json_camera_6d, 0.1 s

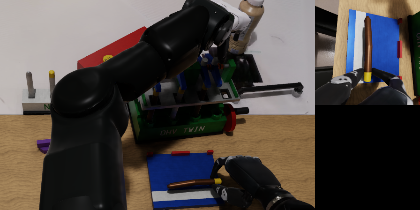R 112 156 807, -57 33 76, -11 -94 32, 11, tips 0 98 169, -1 133 177, -14 100 120, -32 100 119, -50 103 119. L 147 -118 825, 8 55 83, 48 -76 45, 57, tips -2 87 168, -6 156 175, 7 102 116, 26 106 115, 44 111 111. Camera 759, 16 -60 -78
{"right": {"position": [0.112, 0.156, 0.807], "rotation": [-0.816, -0.096, -0.570, -0.115, -0.940, 0.322], "gripper": 0.011, "thumb": [0.000, 0.098, 0.169], "index": [-0.001, 0.133, 0.177], "middle": [-0.014, 0.100, 0.120], "ring": [-0.032, 0.100, 0.119], "little": [-0.050, 0.103, 0.119]}, "left": {"position": [0.147, -0.118, 0.825], "rotation": [-0.875, -0.360, 0.324, 0.477, -0.757, 0.447], "gripper": 0.057, "thumb": [-0.002, 0.087, 0.168], "index": [-0.006, 0.156, 0.175], "middle": [0.007, 0.102, 0.116], "ring": [0.026, 0.106, 0.115], "little": [0.044, 0.111, 0.111]}}

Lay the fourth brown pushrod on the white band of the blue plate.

{"right": {"position": [0.106, 0.170, 0.818], "rotation": [-0.807, -0.135, -0.575, -0.096, -0.930, 0.354], "gripper": 0.000, "thumb": [0.000, 0.098, 0.169], "index": [-0.001, 0.133, 0.177], "middle": [-0.014, 0.100, 0.120], "ring": [-0.032, 0.100, 0.119], "little": [-0.050, 0.103, 0.119]}, "left": {"position": [0.145, -0.118, 0.826], "rotation": [-0.884, -0.348, 0.313, 0.461, -0.762, 0.454], "gripper": 0.060, "thumb": [-0.002, 0.088, 0.168], "index": [-0.006, 0.155, 0.175], "middle": [0.007, 0.102, 0.116], "ring": [0.026, 0.106, 0.115], "little": [0.044, 0.111, 0.111]}}
